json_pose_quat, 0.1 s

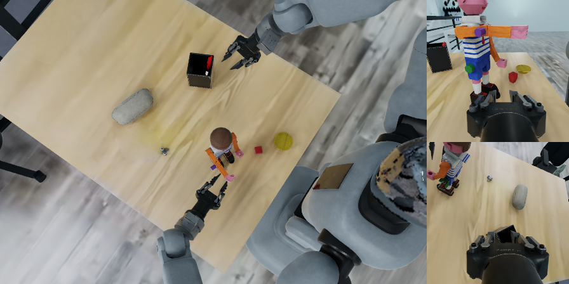R 510 -179 278, 41 38 -83, 90 0 44, 35. L 330 104 84, 0 -93 -37, -100 0 0, 30. Camera 251 250 1356, 14 -18 -97, -82 -57 -1
{"right": {"position": [0.510, -0.179, 0.278], "rotation": [0.023, 0.645, 0.706, 0.291], "gripper": 0.035}, "left": {"position": [0.330, 0.104, 0.084], "rotation": [0.395, 0.586, -0.585, 0.397], "gripper": 0.030}}

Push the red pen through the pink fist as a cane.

{"right": {"position": [0.545, -0.197, 0.285], "rotation": [0.026, 0.675, 0.695, 0.245], "gripper": 0.036}, "left": {"gripper": 0.031}}
